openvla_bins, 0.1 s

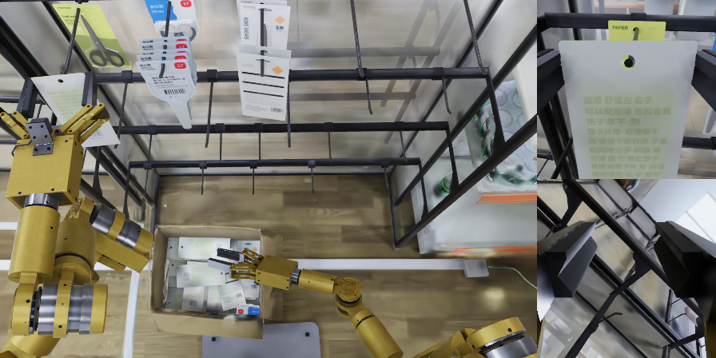R -144 220 1317, -94 -17 29, -33 35 -88, 43. L -333 -163 760, -10 -86 50, 99 -10 2, 82. Camera 1909, -1 -35 -94

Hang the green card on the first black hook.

128 128 128 128 128 128 125 127 127 129 128 128 128 193
